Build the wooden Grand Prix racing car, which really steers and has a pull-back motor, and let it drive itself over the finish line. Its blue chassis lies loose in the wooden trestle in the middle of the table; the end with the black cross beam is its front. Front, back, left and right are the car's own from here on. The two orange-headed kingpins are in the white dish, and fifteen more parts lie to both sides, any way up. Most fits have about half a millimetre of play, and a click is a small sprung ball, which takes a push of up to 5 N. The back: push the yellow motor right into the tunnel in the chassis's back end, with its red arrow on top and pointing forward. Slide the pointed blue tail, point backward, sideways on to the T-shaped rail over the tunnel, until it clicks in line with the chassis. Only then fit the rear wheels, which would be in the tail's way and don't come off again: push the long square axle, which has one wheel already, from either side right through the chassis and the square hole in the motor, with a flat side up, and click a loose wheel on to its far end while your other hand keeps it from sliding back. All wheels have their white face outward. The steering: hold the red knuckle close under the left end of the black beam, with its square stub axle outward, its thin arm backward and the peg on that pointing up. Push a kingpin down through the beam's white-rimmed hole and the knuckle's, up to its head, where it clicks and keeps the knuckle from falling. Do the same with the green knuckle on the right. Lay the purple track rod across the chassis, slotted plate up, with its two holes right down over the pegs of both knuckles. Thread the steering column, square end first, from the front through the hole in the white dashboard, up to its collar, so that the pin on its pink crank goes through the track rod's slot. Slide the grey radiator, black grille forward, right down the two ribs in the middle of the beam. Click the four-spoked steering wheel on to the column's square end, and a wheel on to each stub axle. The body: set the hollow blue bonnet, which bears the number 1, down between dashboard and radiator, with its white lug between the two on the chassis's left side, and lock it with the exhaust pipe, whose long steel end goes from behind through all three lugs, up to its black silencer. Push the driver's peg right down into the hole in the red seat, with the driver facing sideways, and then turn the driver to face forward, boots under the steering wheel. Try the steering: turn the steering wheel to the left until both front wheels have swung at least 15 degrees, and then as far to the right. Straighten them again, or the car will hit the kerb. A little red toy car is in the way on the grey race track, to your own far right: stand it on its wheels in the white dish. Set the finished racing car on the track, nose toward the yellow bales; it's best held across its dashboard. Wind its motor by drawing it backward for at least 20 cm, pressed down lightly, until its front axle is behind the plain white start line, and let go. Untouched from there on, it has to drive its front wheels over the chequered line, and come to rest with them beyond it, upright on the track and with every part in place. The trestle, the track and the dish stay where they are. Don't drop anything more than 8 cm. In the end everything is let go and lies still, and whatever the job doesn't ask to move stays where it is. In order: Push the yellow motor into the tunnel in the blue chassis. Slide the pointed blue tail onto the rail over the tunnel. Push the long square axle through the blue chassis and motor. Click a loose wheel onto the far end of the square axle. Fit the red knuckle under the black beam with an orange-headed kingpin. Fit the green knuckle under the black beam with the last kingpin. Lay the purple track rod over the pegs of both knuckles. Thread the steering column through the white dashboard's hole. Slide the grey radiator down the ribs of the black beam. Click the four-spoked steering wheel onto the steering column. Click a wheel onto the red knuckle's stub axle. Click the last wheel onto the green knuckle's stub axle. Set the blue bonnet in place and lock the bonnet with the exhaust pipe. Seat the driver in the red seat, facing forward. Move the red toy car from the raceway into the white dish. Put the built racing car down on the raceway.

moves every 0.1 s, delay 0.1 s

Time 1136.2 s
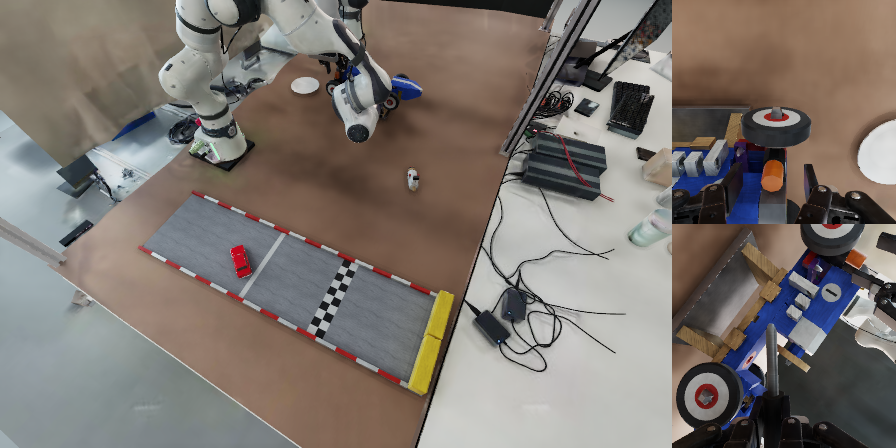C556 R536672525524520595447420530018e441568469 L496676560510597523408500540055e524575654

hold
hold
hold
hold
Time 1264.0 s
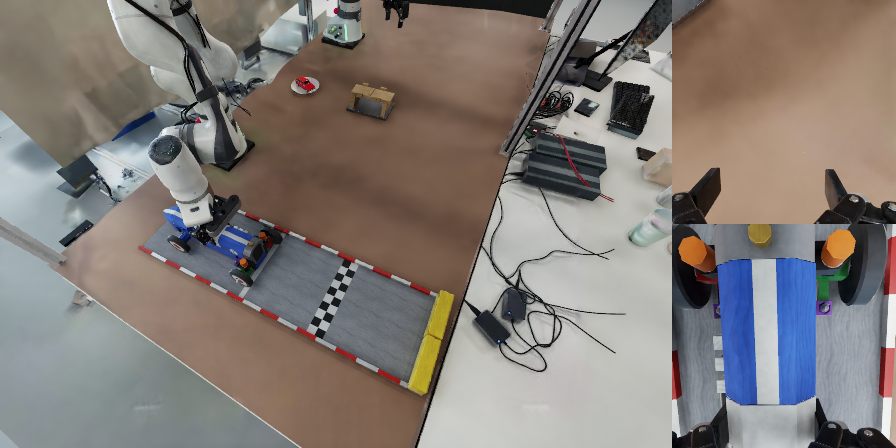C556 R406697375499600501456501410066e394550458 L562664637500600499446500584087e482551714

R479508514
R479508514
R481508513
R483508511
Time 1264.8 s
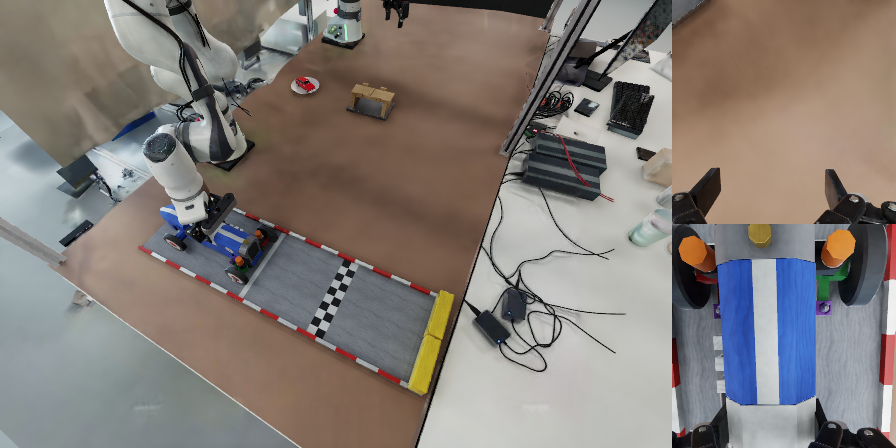C556 R404697377499600501456501410066e393549459 L562664637500600499446500584087e482551714

R488508509
R488508509
R494502504500499500490
R500497499499500500490
R500497499
R500497499
R500497499499500500523
R500496499499500500523
R499495499499500500523
R499494502501501500517
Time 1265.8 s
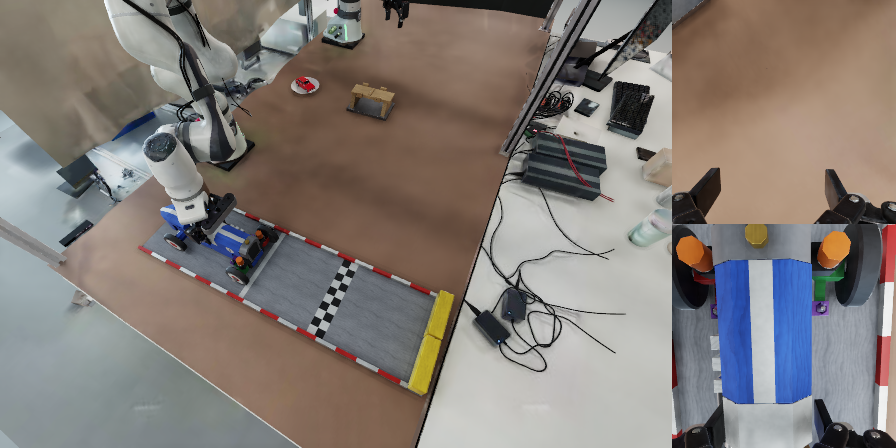C556 R403696375499600499457499410080e393549460 L562664637500600499446500584087e482551714

R500486506501501500508
R501477508
R501459511
R501444513504500499500
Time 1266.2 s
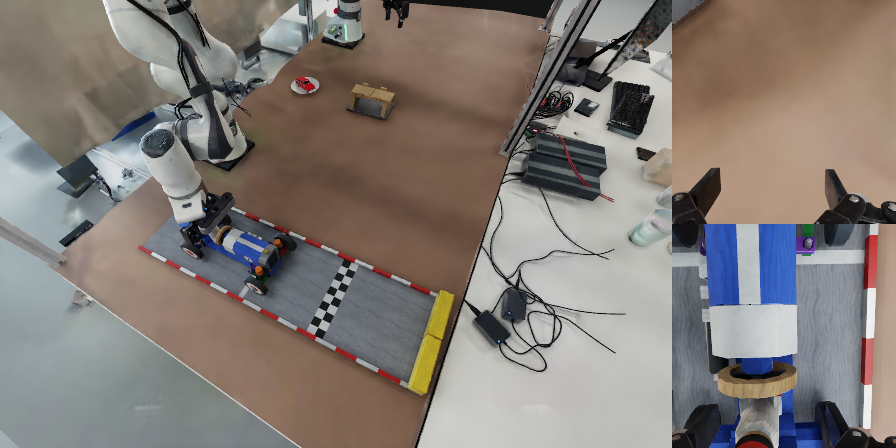C556 R403692373498600497456496410088e391548464 L562664637500600499446500584087e482551714

R500434514504500499500
R499429515504501499500
R499434516504501499500
R499441517504501500500
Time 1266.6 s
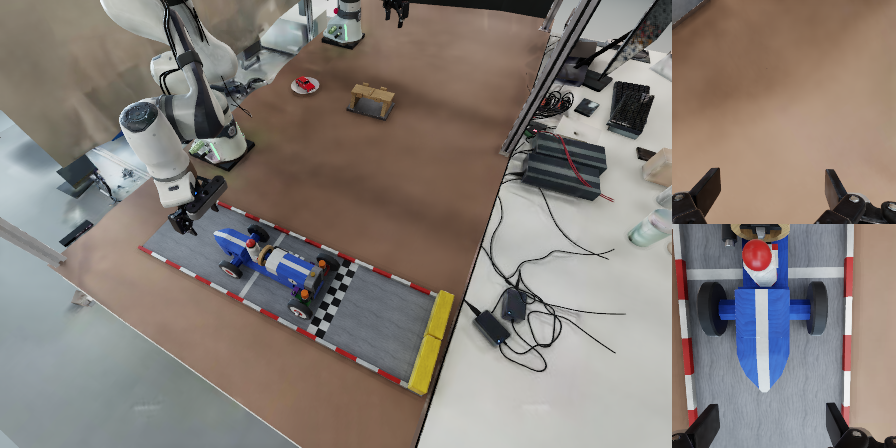C556 R404672372499600497456497410088e387545475 L562664637500600499446500584087e482551714

R500454517504500500500
R500466516504500500500
R501481515504500500500
R502492514505500500500
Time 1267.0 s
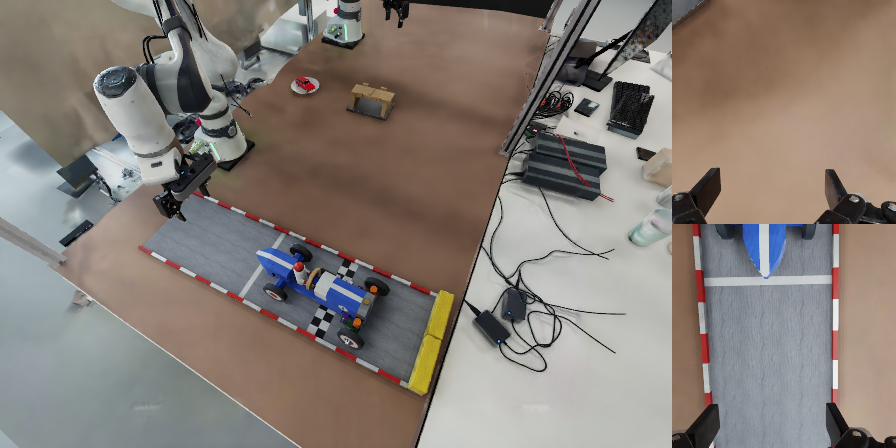C556 R403659373499600496456496410088e384545483 L562664637500600499446500584087e482551714

R502499514505500500500
R502502513505500501500
R502502513505500501500
R502502513505500500500
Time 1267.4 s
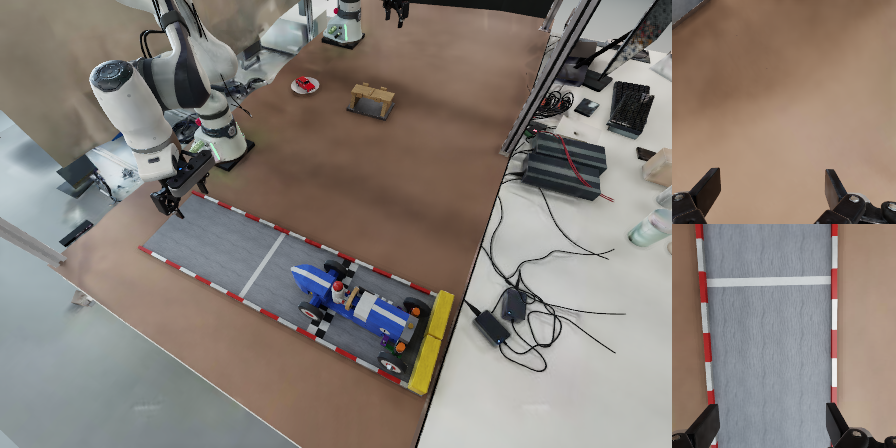C556 R403658374499600497456497410088e383545484 L562664637500600499446500584087e482551714

R502501510504500500500
R502500506
R502499503
R502499501
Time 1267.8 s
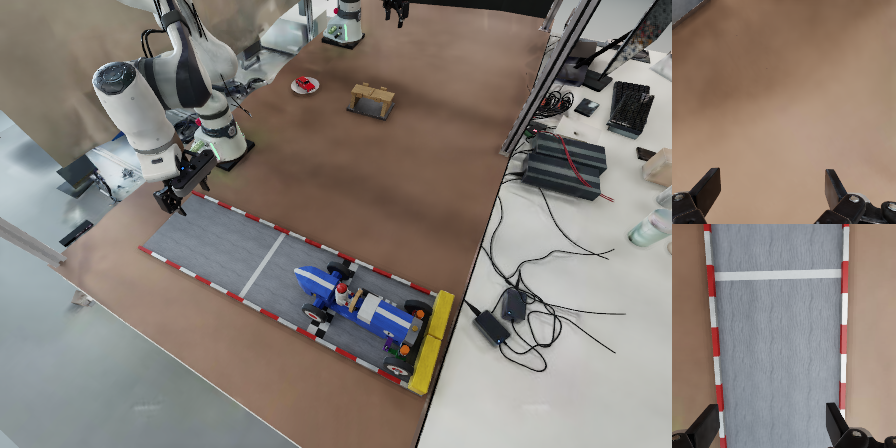C556 R403659376498600500456500410088e383545484 L562664637500600499446500584087e482551714

hold
hold
hold
hold
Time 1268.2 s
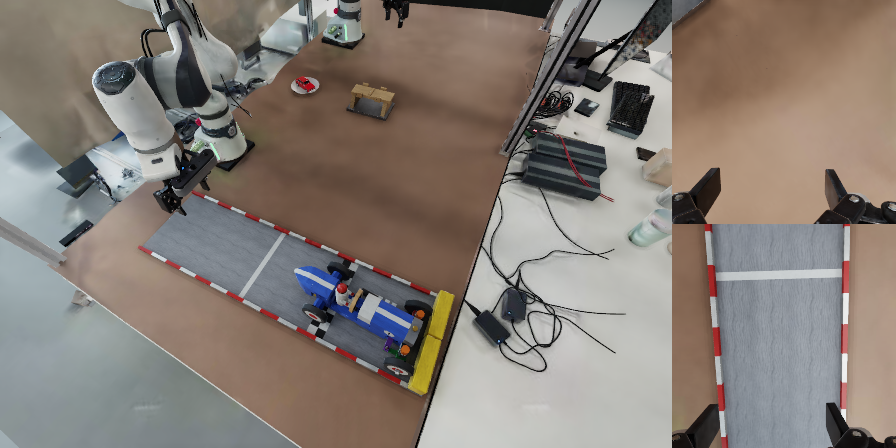C556 R403659376499600501456500410088e383545484 L562664637500600499446500584087e482551714

hold
hold
hold
hold
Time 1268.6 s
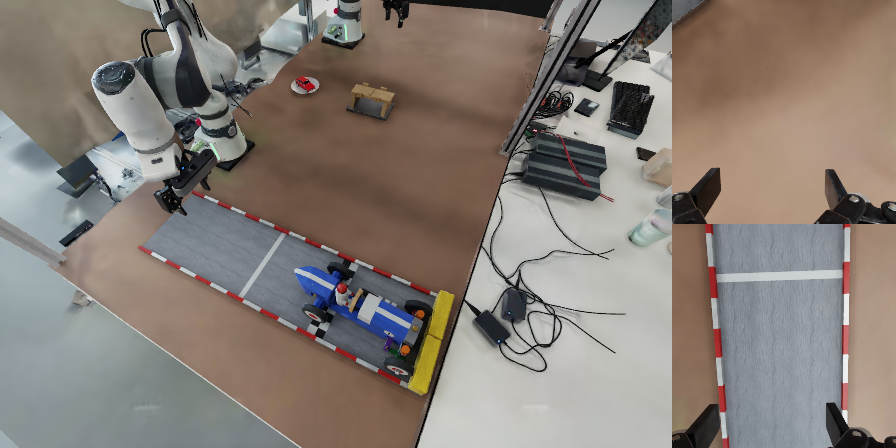C556 R404659377499600501456500410088e383544484 L562664637500600499446500584087e482551714

hold
hold
hold
hold
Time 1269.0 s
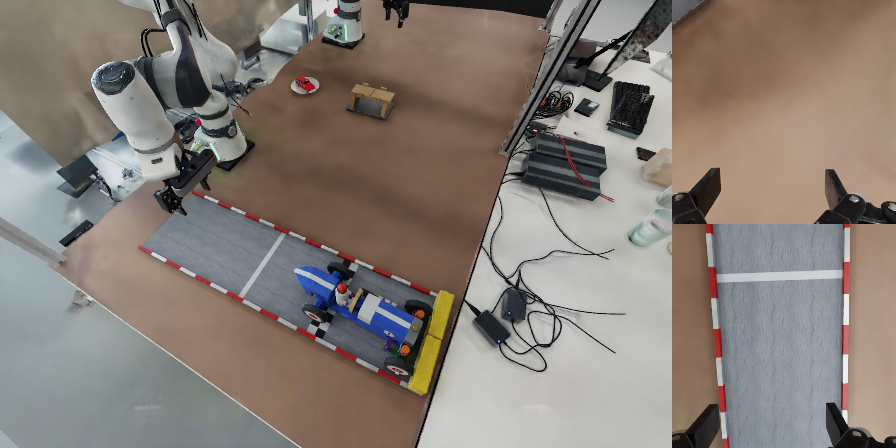C556 R404659377499600501456500410088e383544484 L562664637500600499446500584087e482551714

hold
hold
hold
hold
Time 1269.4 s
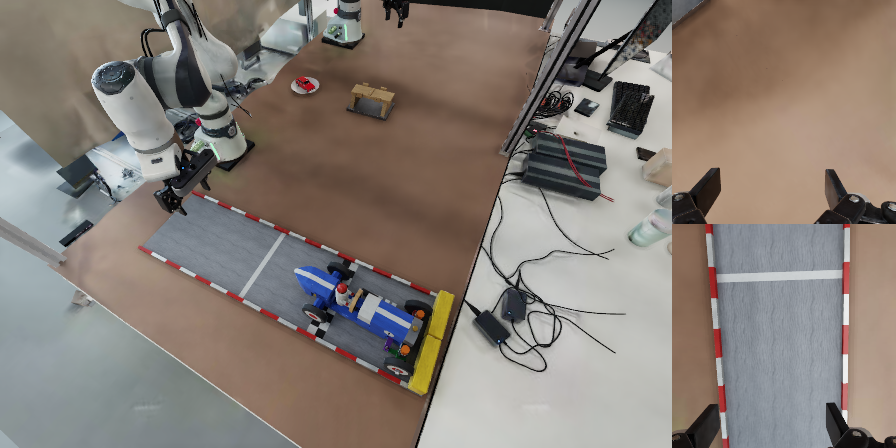C556 R404659377499600501456500410088e383544484 L562664637500600499446500584087e482551714

hold
hold
hold
hold
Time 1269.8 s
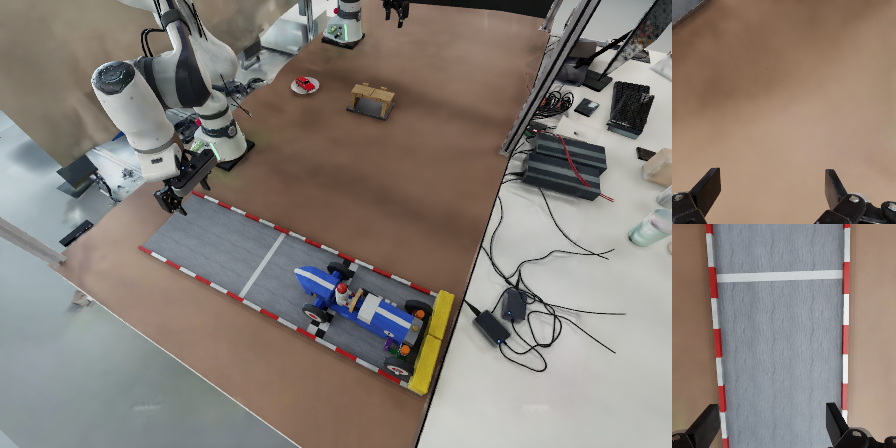C556 R404659377499600501456500410088e383544484 L562664637500600499446500584087e482551714

done
